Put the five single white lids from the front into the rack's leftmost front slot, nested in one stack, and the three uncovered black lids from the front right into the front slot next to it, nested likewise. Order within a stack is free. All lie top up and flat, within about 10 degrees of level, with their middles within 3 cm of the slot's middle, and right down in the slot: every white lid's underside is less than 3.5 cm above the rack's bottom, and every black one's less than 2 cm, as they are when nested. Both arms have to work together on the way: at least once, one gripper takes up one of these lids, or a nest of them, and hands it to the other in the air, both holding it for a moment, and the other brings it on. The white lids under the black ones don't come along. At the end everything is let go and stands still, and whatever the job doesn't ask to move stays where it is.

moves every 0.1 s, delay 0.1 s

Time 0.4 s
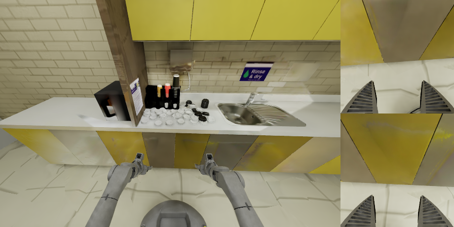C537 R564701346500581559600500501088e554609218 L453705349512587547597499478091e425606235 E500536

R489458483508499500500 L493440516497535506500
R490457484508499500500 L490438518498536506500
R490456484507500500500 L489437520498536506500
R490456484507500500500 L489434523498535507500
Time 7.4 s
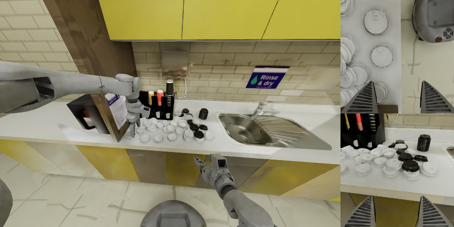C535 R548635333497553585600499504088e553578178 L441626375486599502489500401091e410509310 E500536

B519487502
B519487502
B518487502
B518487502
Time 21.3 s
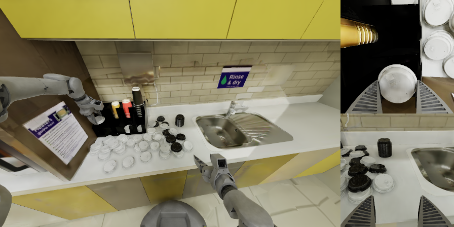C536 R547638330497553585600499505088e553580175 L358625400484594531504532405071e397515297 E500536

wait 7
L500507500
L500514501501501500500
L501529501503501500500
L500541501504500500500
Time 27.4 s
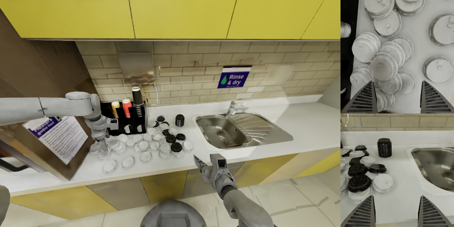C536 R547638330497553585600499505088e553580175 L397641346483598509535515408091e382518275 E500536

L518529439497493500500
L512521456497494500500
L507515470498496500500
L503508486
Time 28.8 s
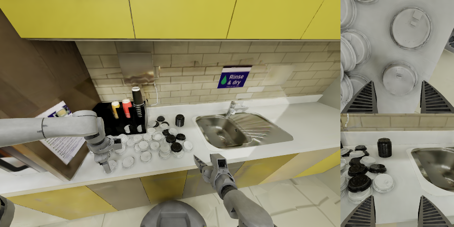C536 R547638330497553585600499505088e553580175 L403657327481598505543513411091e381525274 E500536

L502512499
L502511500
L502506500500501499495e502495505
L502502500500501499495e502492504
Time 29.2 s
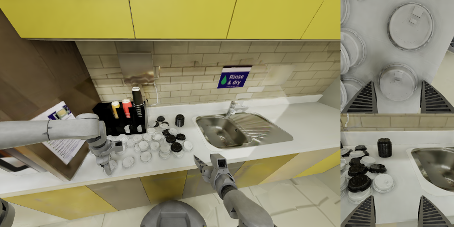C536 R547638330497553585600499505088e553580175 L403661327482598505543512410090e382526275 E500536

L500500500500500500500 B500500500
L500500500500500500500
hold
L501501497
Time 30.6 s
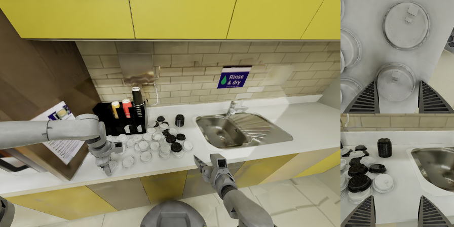C536 R547638331497553585600499505088e553580175 L404662325482598503543511410079e382526275 E500536

L500500500500500500500
L500500500500500500504
L500500499500500500505
hold
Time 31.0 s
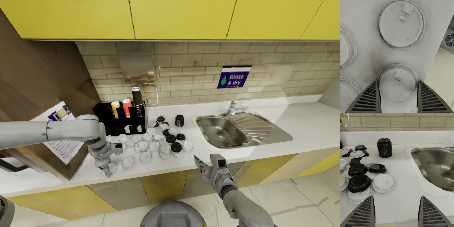C536 R547638331497553585600499505088e553580175 L404662323482598502543510410077e382526275 E500536

hold
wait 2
L502499501501500500500
L505497502503500500500
L504498501502500500495
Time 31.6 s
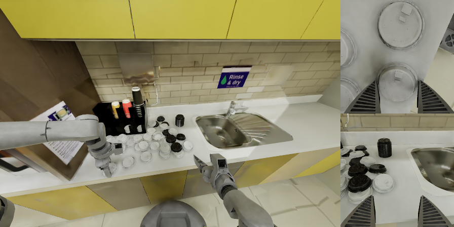C536 R547638331497553585600499505088e553580175 L405661324482598504543512411078e382526275 E500536

L502500499500500500495
L501500500500500500492
L501500501500500500492
L501500500500500500492e502494504
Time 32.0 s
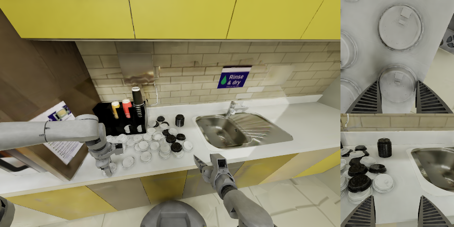C536 R547638331497553585600499505088e553580175 L405661324482598505543512411069e382525274 E500536

L500500500500500500492e501494503
L500498503500500499495
L501500502500500499495
L501500503501500500506
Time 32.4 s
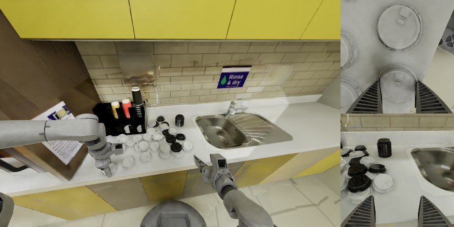C536 R547638331497553585600499505088e553580175 L405661323482598504543512411069e382524275 E500536

hold
hold
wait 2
L500493500
L500485501
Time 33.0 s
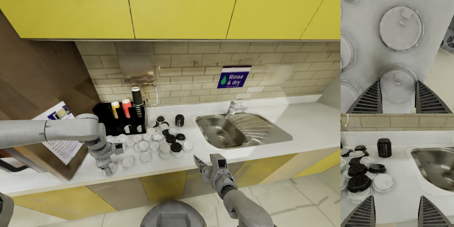C536 R547638331497553585600499505088e553580175 L406660323482598504543512410069e382524274 E500536

L498472503
L498462504
L494460521501502500500
L489463537502504500500
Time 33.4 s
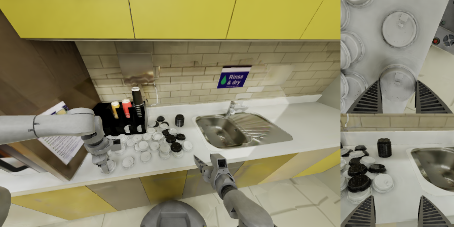C536 R547638331497553585600499505088e553580175 L405648324482598503542510410069e381519272 E500536

L484470557504506500500
L481476567504507500500e513475522
L475480567503509501500e515476524
L471474572504510501500
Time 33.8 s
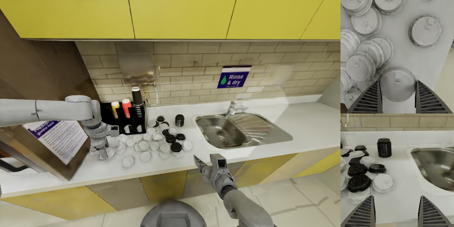C536 R547638330497553585600499505088e553580175 L397639347483598508533513407069e384512276 E500536

L463479561503510501500
L457481556503511501500
L451483548503512500500
L447485542503513500500
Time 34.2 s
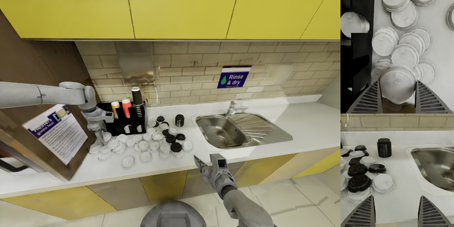C536 R547638330497553585600499505088e553580175 L380631370483598514518517403068e388509283 E500536

L448489543504512501500
L453491548505511501500
L469497553507507501500
L484503554508504501500
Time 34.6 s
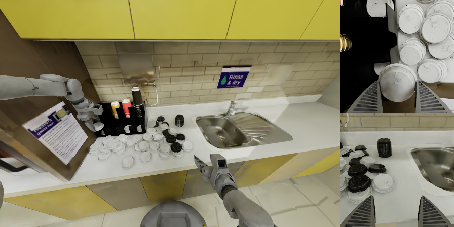C536 R547638330496553585600499505088e553580175 L360626389485596525505526403068e394511291 E500536

L494506540506502501500
L498507525504502501500
L501504512
L502503504
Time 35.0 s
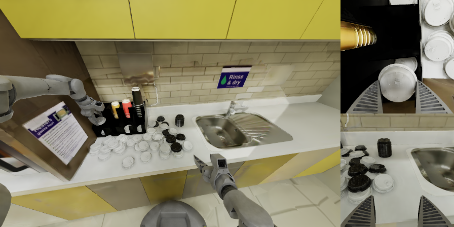C536 R547638330497553585600499505088e553580175 L358627401484594531503532405068e400515300 E500536

L502501502
L502500502
L502500502
L502500502
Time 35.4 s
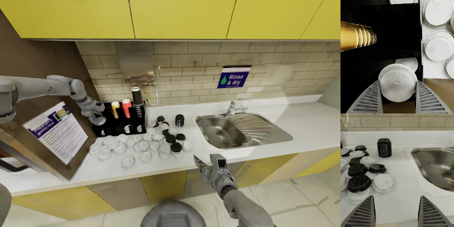C536 R547638330497553585600499505088e553580175 L358627401484594531502532405068e401516300 E500536

hold
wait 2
L500509500
L500517499502500500500
L499535497504499500500
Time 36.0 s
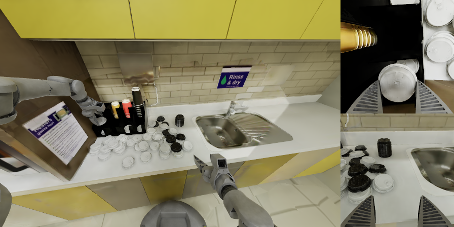C536 R547638330497553585600499505088e553580175 L360630402485593533502534406068e400518300 E500536

L495548494504498500500
L494547491503499501500
L496540492
L496530494501499501500
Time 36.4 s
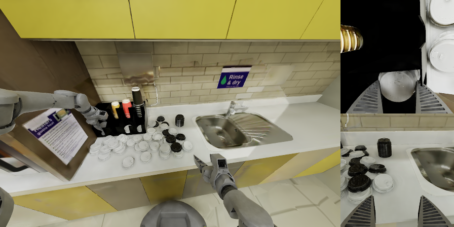C536 R547638330497553585600499505088e553580175 L359646402485591539503540408068e399524299 E500536

L498523497e501515502
L499518499
L495518497
L499510499
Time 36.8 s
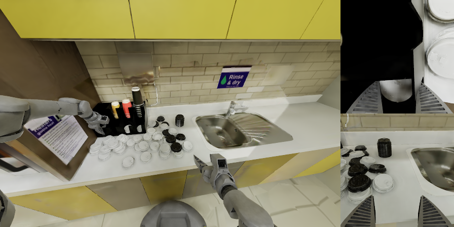C536 R547638330497553585600499505088e553580175 L358653401484590539504541409068e399529300 E500536

L501504499
hold
hold
hold
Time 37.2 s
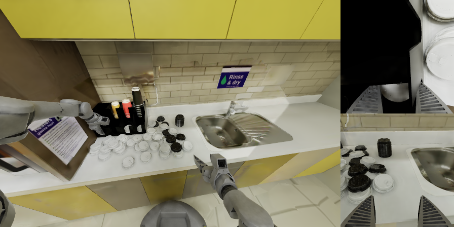C536 R547638330497553585600499505088e553580175 L358654401484591539503540408068e401531301 E500536

hold
L499501503
L498502505
L500503504
L501503502
L501501501499500500514
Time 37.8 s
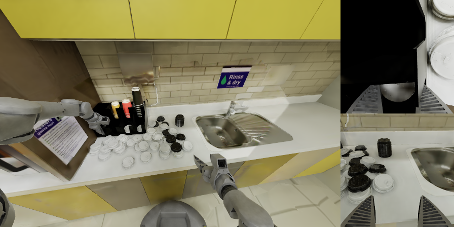C536 R547638330497553585600499505088e553580175 L357654403484590540503541409068e402532303 E500536

L501500500499500500508
L501495500
L501491499
L500477498
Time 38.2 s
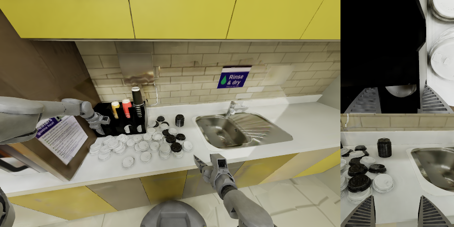C536 R547638330497553585600499505088e553580175 L359653403484591539503540408077e402530302 E500536

L497467496
L497452498497500500500
L497444498494500500500
L499453501495501500500
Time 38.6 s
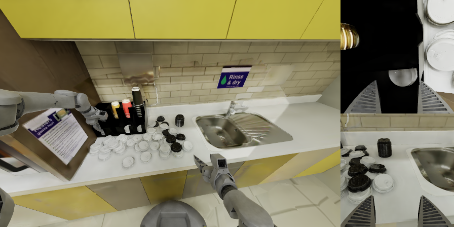C536 R547638330497553585600499505088e553580175 L358638400485593534504534406077e399522300 E500536

L501466503497501500500
L501483502
L500493503
L500498501
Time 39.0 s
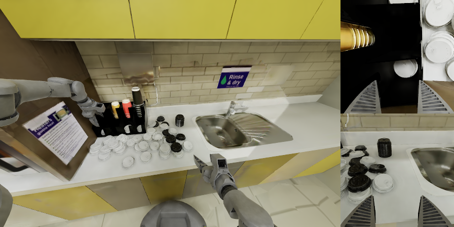C536 R547638330497553585600499505088e553580175 L358629401485594531503532405077e400517300 E500536

hold
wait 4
L502499492499500500500
L504498483497499500500
L507495463494498500500
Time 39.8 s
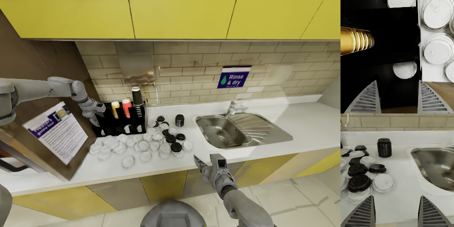C536 R547638330497553585600499505088e553580175 L360629398485595529503530405077e398515297 E500536

L513493450492498500500
L531494452493498499516
L546498460495498499516
L557503468497499500510
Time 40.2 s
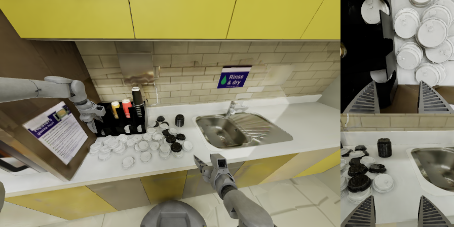C536 R547638330496553585600499505088e553580175 L373629379485597518505519402090e390510287 E500536

L561507472
L562510471498499500500
L561512470
L558517465498499500500
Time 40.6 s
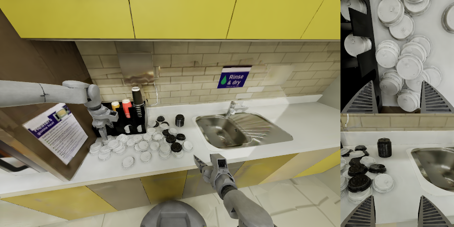C536 R547638330497553585600499505088e553580175 L398632367486598516506517402091e388509283 E500536

L555521459
L548525453497500500500
L544528449
L538528449497500500500
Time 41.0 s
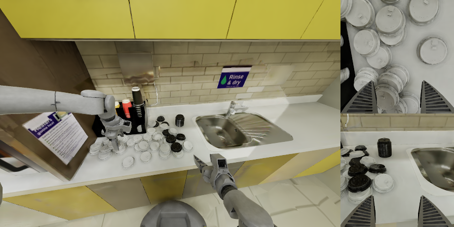C536 R547638330497553585600499505088e553580175 L419641350486598514506515401091e389511286 E500536

L533528449497499501500
L522522463
L512517472
L505509486
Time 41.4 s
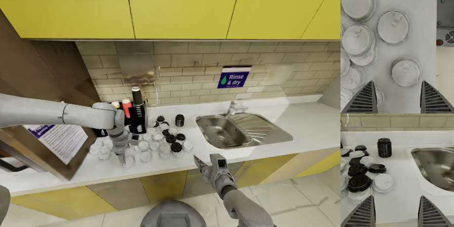C536 R547638330497553585600499505088e553580175 L430649336486598512507513401091e390516289 E500536

L501504493
L499501498
hold
hold
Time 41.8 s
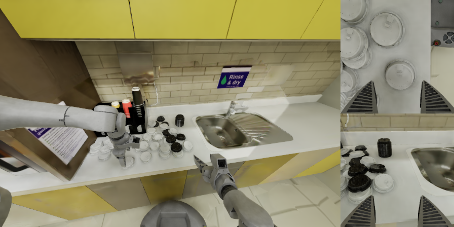C536 R547638330497553585600499505088e553580175 L430650334485598511507512401091e391518290 E500536

hold
L499507499
L500513499
L500516498
L501517498
L501516498
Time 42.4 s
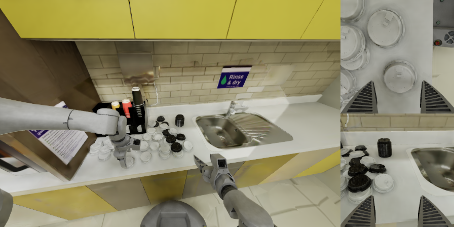C536 R547638330497553585600499505088e553580175 L430655334485598512507513401091e391521291 E500536

L502514498
L502512499e504500505
L501511500e504498505
L501504503500501499495
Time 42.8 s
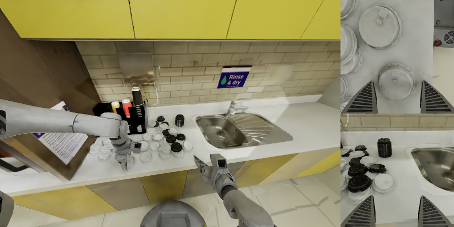C536 R547638330497553585600499505088e553580175 L430660333485598511507512401091e392523293 E500536

L501501502500501499495
L500499502500500500492
L500500502500500500492
L500500501500500500492
